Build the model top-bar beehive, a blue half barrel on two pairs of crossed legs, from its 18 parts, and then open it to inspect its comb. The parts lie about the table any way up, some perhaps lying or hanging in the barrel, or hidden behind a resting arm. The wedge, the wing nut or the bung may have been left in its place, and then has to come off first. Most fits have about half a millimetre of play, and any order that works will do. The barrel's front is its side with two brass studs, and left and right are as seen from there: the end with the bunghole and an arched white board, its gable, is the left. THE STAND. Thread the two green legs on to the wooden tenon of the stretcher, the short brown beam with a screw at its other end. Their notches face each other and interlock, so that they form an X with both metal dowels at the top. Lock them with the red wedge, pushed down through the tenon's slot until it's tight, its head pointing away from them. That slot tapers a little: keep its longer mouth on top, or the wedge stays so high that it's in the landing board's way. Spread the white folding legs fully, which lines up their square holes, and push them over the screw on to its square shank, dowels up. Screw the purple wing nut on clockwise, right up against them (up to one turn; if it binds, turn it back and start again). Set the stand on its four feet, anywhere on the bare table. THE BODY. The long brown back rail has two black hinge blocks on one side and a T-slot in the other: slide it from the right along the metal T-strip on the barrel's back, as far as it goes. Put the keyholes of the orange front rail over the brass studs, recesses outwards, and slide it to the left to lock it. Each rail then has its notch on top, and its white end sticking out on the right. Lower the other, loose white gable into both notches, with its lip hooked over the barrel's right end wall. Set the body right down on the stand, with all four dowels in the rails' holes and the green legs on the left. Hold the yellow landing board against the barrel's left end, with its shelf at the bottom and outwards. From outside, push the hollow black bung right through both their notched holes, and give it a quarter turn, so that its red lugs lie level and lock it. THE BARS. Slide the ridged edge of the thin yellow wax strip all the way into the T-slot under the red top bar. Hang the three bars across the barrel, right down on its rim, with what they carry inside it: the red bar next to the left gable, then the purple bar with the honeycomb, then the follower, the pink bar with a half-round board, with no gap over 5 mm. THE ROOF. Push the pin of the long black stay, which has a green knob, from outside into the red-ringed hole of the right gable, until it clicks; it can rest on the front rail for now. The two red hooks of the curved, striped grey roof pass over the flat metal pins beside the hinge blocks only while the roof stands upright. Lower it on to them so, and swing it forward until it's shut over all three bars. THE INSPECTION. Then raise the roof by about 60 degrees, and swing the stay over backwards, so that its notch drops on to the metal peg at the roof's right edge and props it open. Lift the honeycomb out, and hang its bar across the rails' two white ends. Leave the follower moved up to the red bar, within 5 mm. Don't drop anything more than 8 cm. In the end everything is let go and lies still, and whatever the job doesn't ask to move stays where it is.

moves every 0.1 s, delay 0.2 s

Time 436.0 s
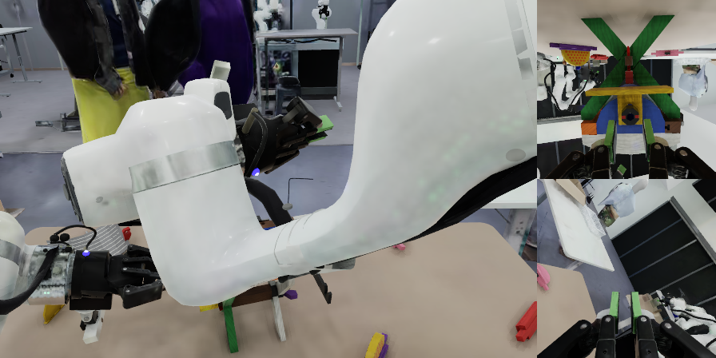C526 R526548393578508562541419458016e567515286 L465609384594523524475502597031e395508286

R518508507498506504500
R523512506498508504500
R533514512497510505500
R521510510498506503500
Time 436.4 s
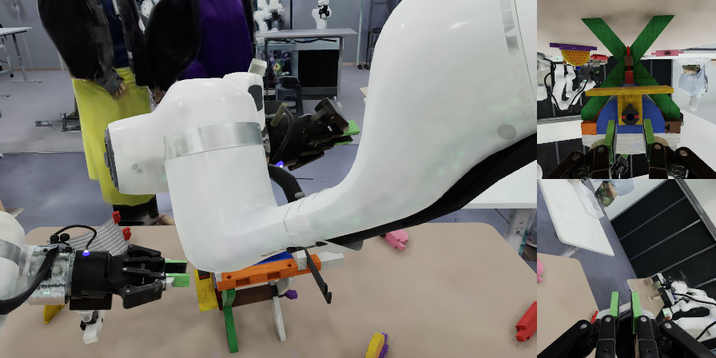C526 R537552397584515552541420456016e568515289 L465609384594523524475502597031e395508286

R518510506498506504500
R523513504497508505500
R533516509497510506500
R522511509498506504500
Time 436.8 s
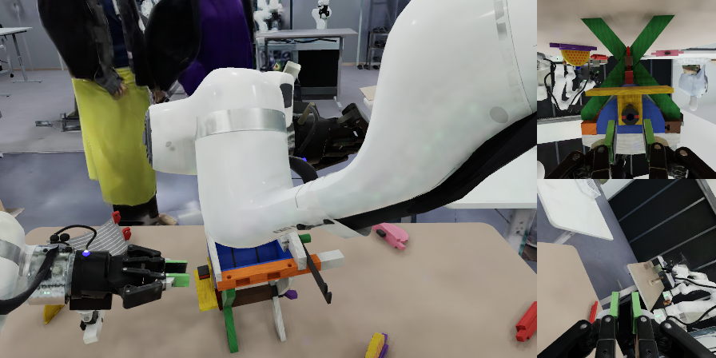C526 R547557400588522542541421455016e569515291 L465609384594523524475502597031e395508286

R518512504498505503500
R522515501497507504500
R532519505497510506500
R521513506498506505500
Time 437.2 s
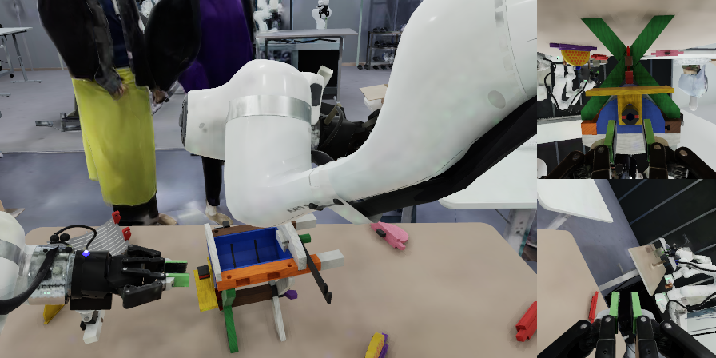C526 R558563401591528531541421454016e571515293 L465609384594523524475502597031e395508286

R517514502498505504500
R521517499497507505500
R532522501496510506500
R521515504498506505500
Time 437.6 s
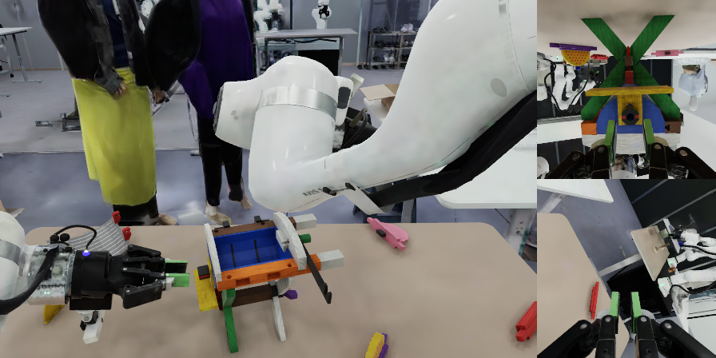C526 R568569402591536520541423452016e572515296 L465609384594523524475502597031e395508286

R516515500498505505500
R519519496497507506500
R530523497496509507500
R521517501498506505500
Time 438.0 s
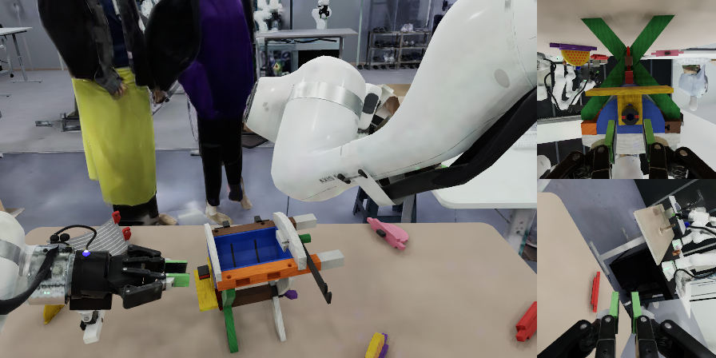C526 R578577402589544509542424451016e574515298 L465609384594523524475502597031e395508286

R515517496498505505500
R516522493497507507500
R525527493497509509500
R517516498499505506500
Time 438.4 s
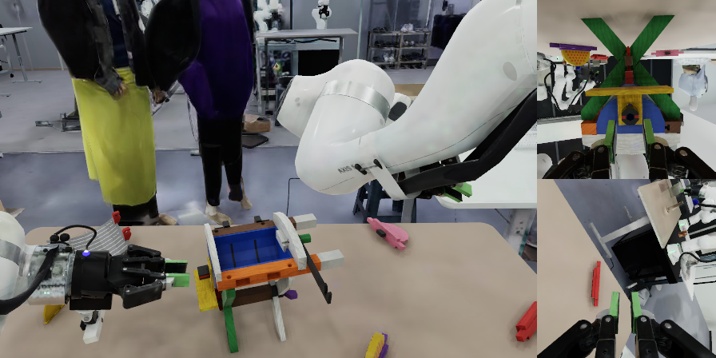C526 R586584400586551499544425450016e577515299 L465609384594523524475502597031e395508286

R512516495498505506500
R513522490497507508500
R523529491497509509500
R520530492497508510500
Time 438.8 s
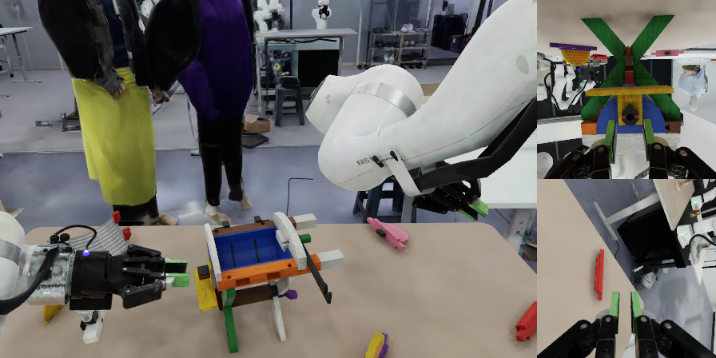C526 R594593397578561487546429448016e580515300 L465609384594523524475502597031e395508286

R513529487497508511500
R511526488498508510500
R512527488498508510500
R509529486498508511500
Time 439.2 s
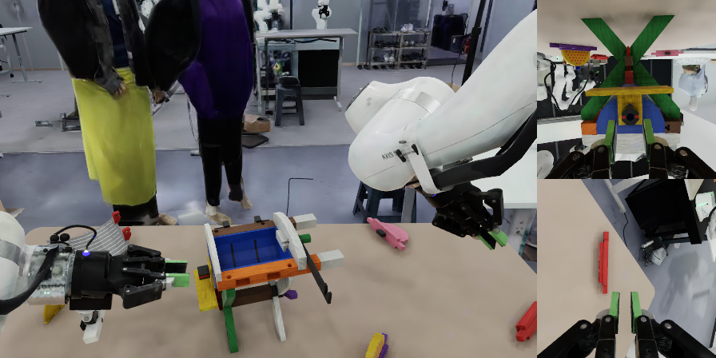C526 R602606392566571475550434444016e583515302 L465609384594523524475502597031e395508286

R507526488499507510500
R505526487499506511500
R501525486499507511500
R501523487500507510500
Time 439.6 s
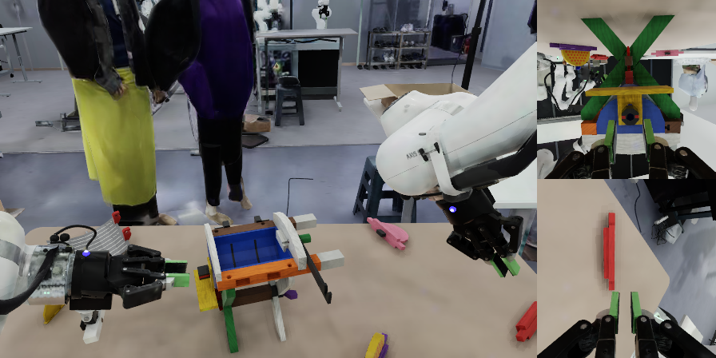C526 R605617387551579466553440440016e586515302 L465609384594523524475502597031e395508286

R502513493500503506500
R500509494500501504500
R500511494500502503500
R502513494500503503500
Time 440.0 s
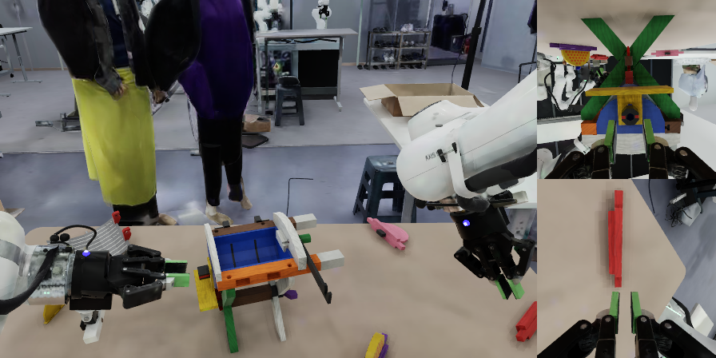C526 R605624382541583463555445437016e588514301 L465609384594523524475502597031e395508286

R503510496500502503500
R501507497
R500507497500501502500
R501507497500502502500
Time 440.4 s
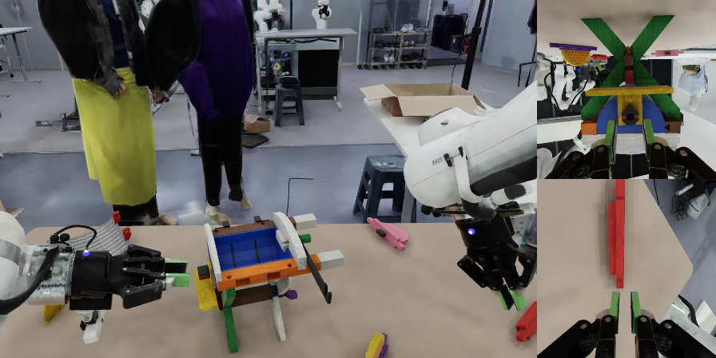C526 R606628380537585461555447436016e589514301 L465609384594523524475502597031e395508286

R502507498500502503500
R502507497
R500505498
hold
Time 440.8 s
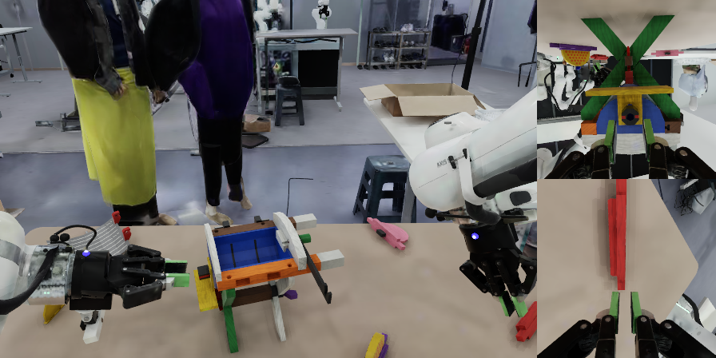C526 R606631379533586460555448434016e590514301 L465609384594523524475502597031e395508286

hold
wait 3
R502507498
R504512497
R504512497
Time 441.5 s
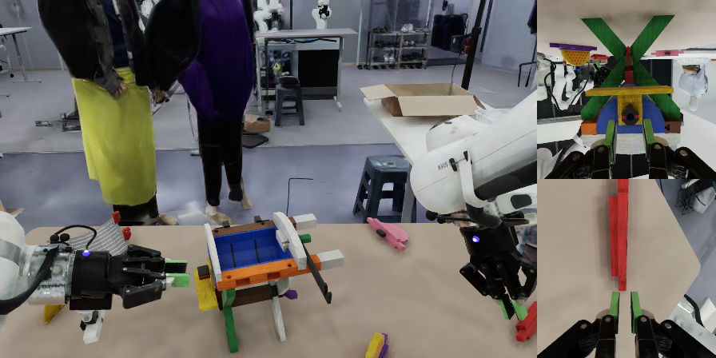C526 R606631378533586460555449435016e590514302 L465609384594523524475502597031e395508286

R504509498
R503507497
R504509497
R503506498
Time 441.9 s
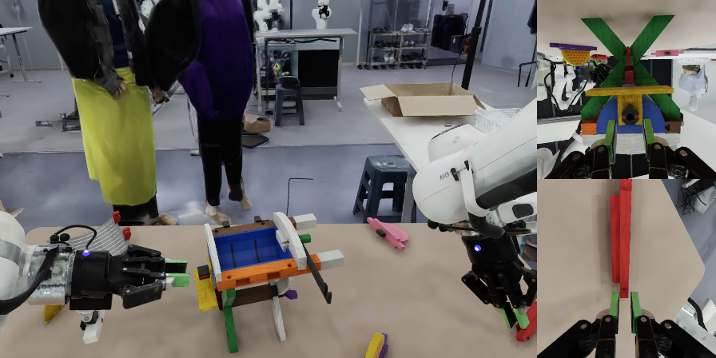C526 R607636377533586460555449435016e590514302 L465609384594523524475502597031e395508286

R503505499
R503505498
R504508497
R503507498
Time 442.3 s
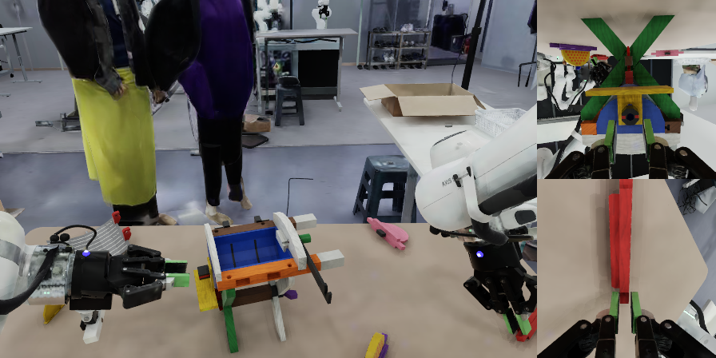C526 R608638376533586460555449435016e590514302 L465609384594523524475502597031e395508286

R502504499
hold
R501501500500500499484
R501501500500500499484
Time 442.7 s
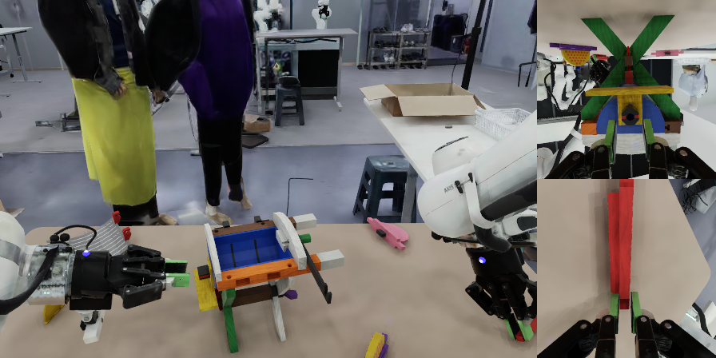C526 R609639375533586460555449435016e590515303 L465609384594523524475502597031e395508286

R501501500500499500486
R500501500500499500490
R500501500500500500490
R500501500500500500490
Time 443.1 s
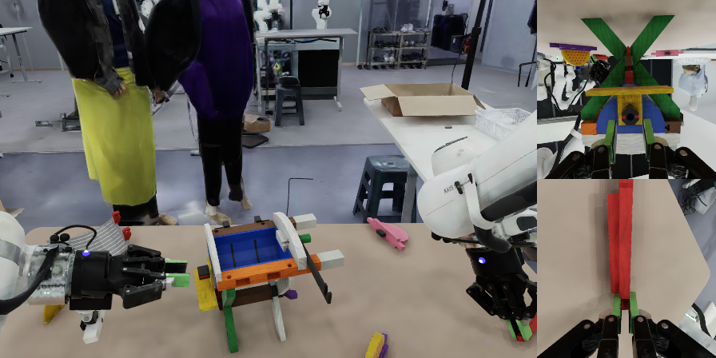C526 R609639375533586461555448435011e590515303 L465609384594523524475502597031e395508286

R500501500
R501501500
R501501500
R500501500
R500501500
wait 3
L492501501504506504500
L484503503507511508500
L477503506508514509500
L479503504508514508500
L481503503508514508500
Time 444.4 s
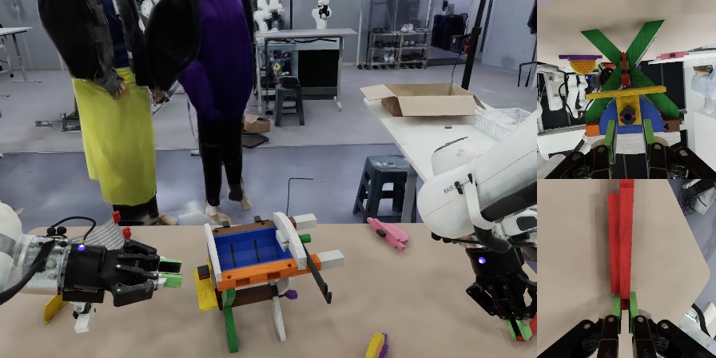C526 R609639375533586461555448435011e590515303 L460610385594531514488491599031e394509289

L480502503508514509500
L479502503508514509500
L479502504508514509500
L479502503507514509500
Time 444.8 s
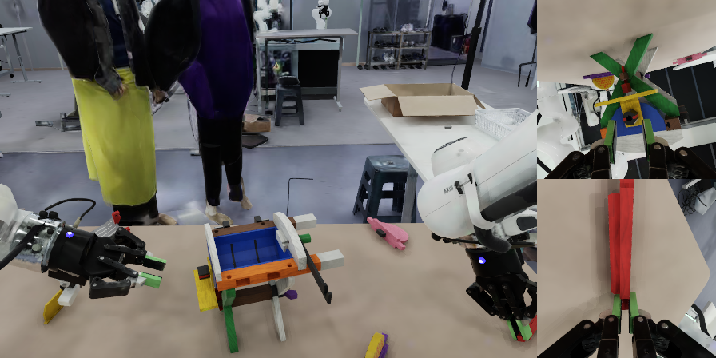C526 R609639375533586461555448435011e590515303 L451611387591542500511478597031e393509293

L479502504507514509500
L479501503508514509495
L479502503508513509495
L478502503508513509500
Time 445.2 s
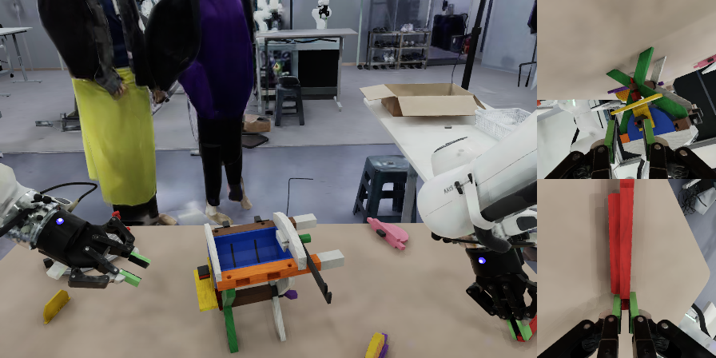C526 R609639375533586461555448435011e590515303 L444612388584553489531470590031e393510296

L478502504508514508500
L478502504507514509500
L479503504507513509500
L479502503508513509500
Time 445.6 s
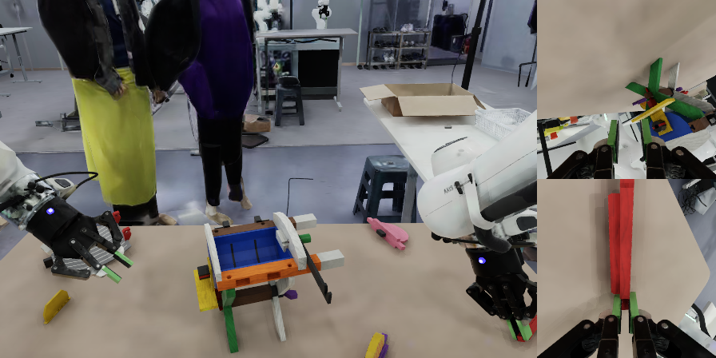C526 R609639375533586461555448435011e590515303 L434613390571567480555465576026e393511299

L479503503508514509500
L478504504508514509500
L479504505508513509500
L479505504508513509500
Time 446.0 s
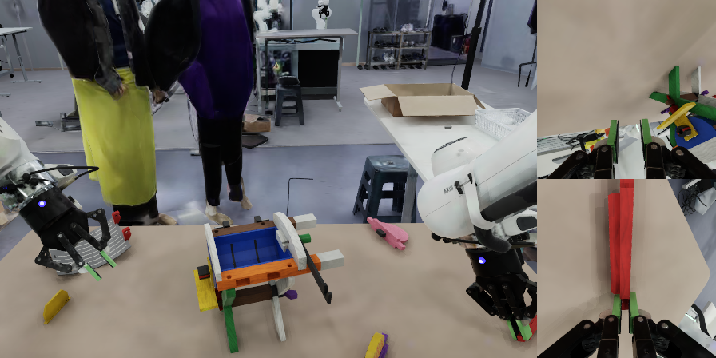C526 R609639375533586461555448435011e590515303 L425614392557579476573464558026e393511300

L479504504509513510500
L479505503509513510500
L479505503508513509500
L480507502508513509495
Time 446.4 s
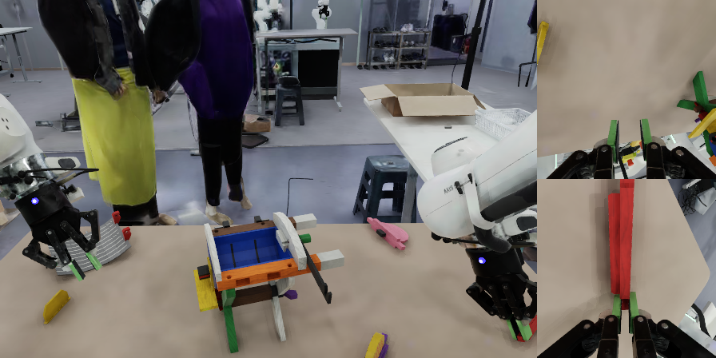C526 R609639375533586461555448435011e590515303 L416616395541589478588469537026e393511300

L480507504508513509495
L481507503509513509500
L480507502509513509500
L480509502509513510500
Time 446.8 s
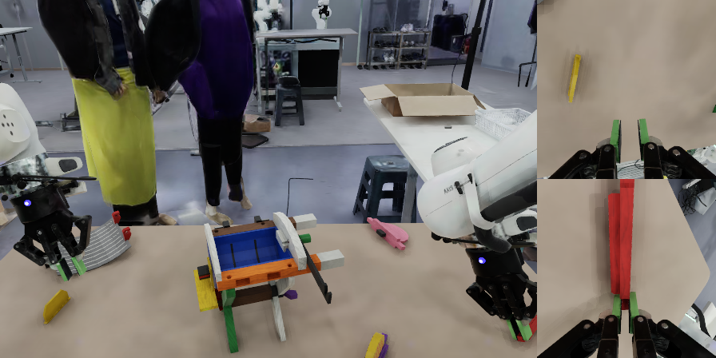C526 R609639375533586461555448435011e590515303 L408619397525595483596478515021e393511298

L481510502508513510500
L483511503508513509500
L485510502507511507500
L490507500506507505500
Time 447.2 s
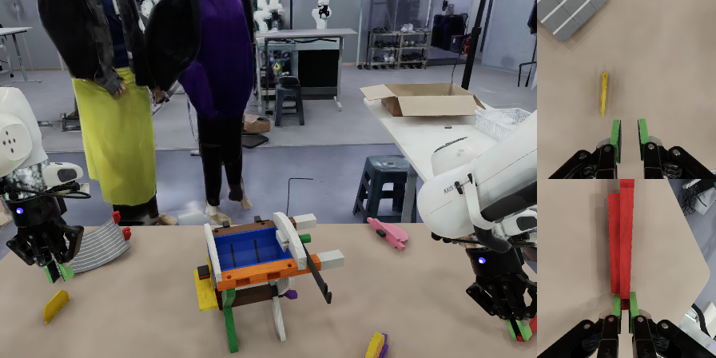C526 R609639375533586461555448435011e590515303 L400623399509599492599491493021e394510296

L493507499504505504500
L495507499503504503500
L496508500502503502500
L496507500502502502500
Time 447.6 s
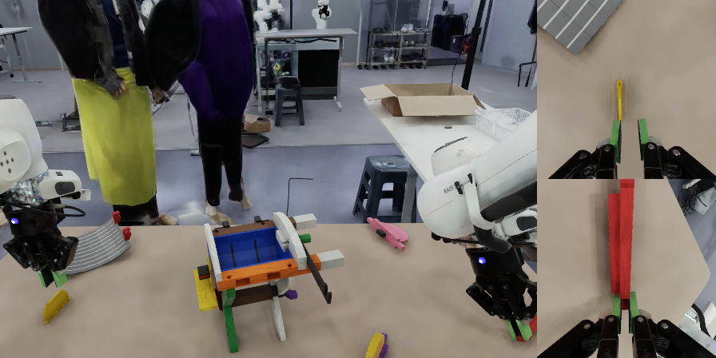C526 R609639375533586461555448435011e590515303 L397627399502600498599498484021e394510294

L496507500501502502500
L496507500502502502500
L497505500502502502500
L498503499
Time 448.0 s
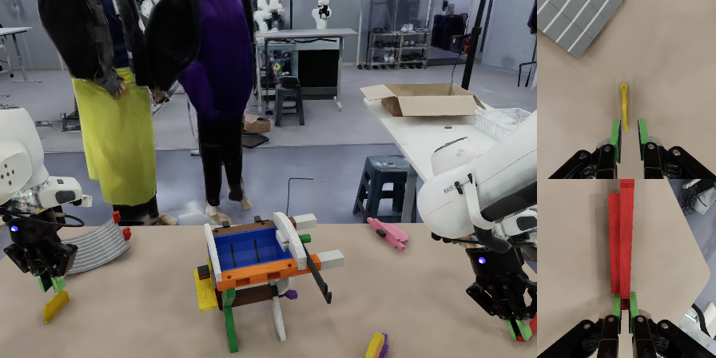C526 R609639375533586461555448435011e590515303 L396629399500600500598500480021e394510295

hold
hold
hold
hold
